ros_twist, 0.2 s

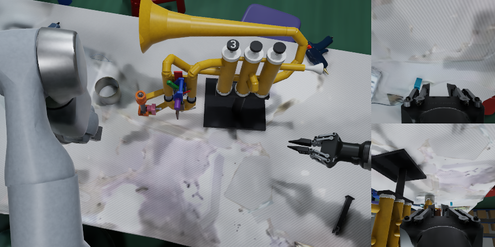R 468 -163 214, 15 86 -48, -99 17 -2, 13. L 372 567 106, 4 62 -78, -98 -13 -16, 38. Camera 95 58 1046, 41 9 -91, 21 -98 0

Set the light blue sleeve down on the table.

right_twist: {linear: {x: -0.025, y: -0.076, z: -0.046}, angular: {x: 0.01, y: -0.03, z: -0.07}}
right_gripper: {position: 0.014}
left_twist: {linear: {x: 0.028, y: 0.090, z: -0.029}, angular: {x: 0.36, y: 0.16, z: -0.11}}
left_gripper: {position: 0.038}
